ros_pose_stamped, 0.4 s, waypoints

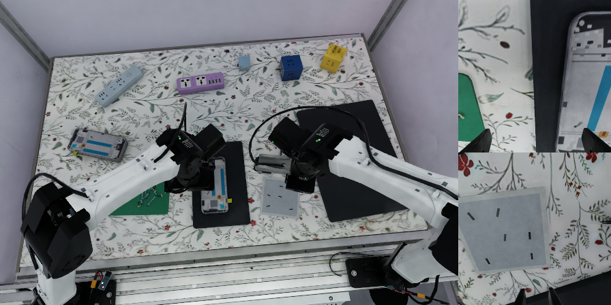R 244 -187 73, 1 0 -100, 96 -29 1, 20. L 258 94 44, -4 5 -100, -2 -100 -5, 79. Camera 62 1 790, 36 -2 -93, -8 -100 0
right_pose: {position: {x: 0.2442, y: -0.1866, z: 0.0731}, orientation: {x: 0.804, y: 0.594, z: 0.002, w: 0.004}}
right_gripper: {position: 0.0199}
left_pose: {position: {x: 0.2582, y: 0.0937, z: 0.0441}, orientation: {x: -0.999, y: 0.009, z: 0.019, w: 0.025}}
left_gripper: {position: 0.0795}

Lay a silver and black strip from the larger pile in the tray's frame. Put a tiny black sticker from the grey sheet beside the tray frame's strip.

right_pose: {position: {x: 0.2426, y: -0.1875, z: 0.0577}, orientation: {x: 0.792, y: 0.610, z: -0.004, w: 0.003}}
right_gripper: {position: 0.0195}
left_pose: {position: {x: 0.2592, y: 0.2267, z: 0.0573}, orientation: {x: -1.000, y: 0.030, z: 0.004, w: 0.005}}
left_gripper: {position: 0.0127}
